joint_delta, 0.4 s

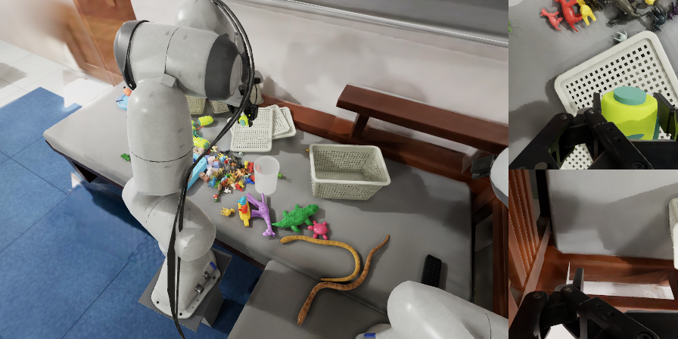R joints -5 -62 -6 -161 -4 126 -9, 347 -361 374, 46 -1 -89, -1 100 -1, 88. L joints -18 14 27 -121 -18 129 30, 552 369 142, -4 -13 -99, 17 98 -13, 53. Camera -200 5 859, 58 25 -77, 39 -92 0

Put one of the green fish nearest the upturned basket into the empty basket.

L447440476446489517302460
